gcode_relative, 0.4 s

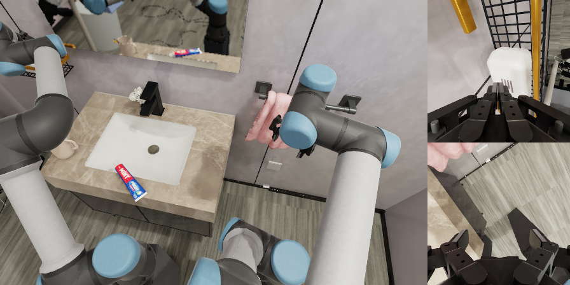R 325 -254 290, 0 -2 -100, -67 -75 1, 85. L 771 818 290, 57 32 -76, -81 37 -46, 1. Camera -104 -26 945, 55 1 -83, 4 -100 1

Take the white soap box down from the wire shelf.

T2 G91 G1 X7.3 Y6.2 Z-5.2 A-0.8 B-0.1 C-0.2 S0.1
